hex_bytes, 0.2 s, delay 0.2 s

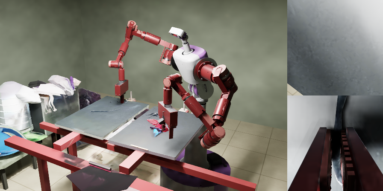R -168 798 2047, 0 100 0, 32 0 95, 5. L 132 732 1401, 2 100 1, -34 -1 94, 92. Camera 810, 0 34 94, 100 0 0

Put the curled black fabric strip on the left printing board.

8077F4769800800800FFF800800800800800800000
